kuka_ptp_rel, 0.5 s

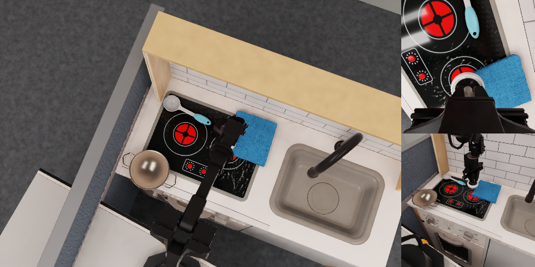R joints 4 23 7 6 62 -72, 355 38 76, 1 1 -100, 96 -27 1, 11. Camera 116 -15 1270, 18 9 -98, 47 -88 0

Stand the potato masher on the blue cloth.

PTP_REL {A1 -4.04, A2 6.43, A3 -8.36, A4 -0.29, A5 2.17, A6 -3.89}
GRIP(0.0)
